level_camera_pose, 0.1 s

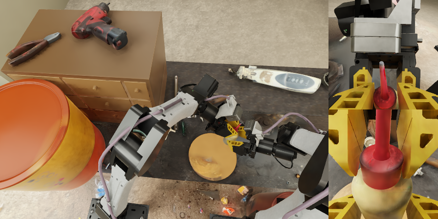R 210 672 210, -85 33 40, 46 12 88, 41. L 207 615 220, 81 33 -48, -45 -15 -88, 23. Camera 811, -6 89 44, 100 7 0
R553668303415533540546512588041 L552654305581533452455485412023

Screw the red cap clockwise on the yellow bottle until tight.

R553668303414533539545511589031 L552654305581533451453485413017
